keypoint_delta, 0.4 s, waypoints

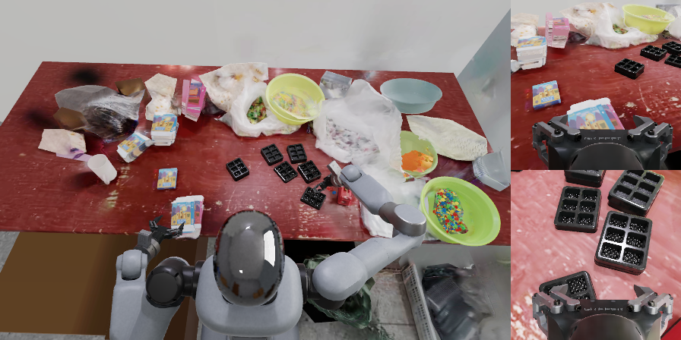R 341 1313 716, -30 89 34, 75 0 66, 102. L -341 1158 462, 22 56 80, 96 3 -28, 102. Camera 1359, 1 85 52, 100 -1 0

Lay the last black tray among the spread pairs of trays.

R506505449527511433473510490
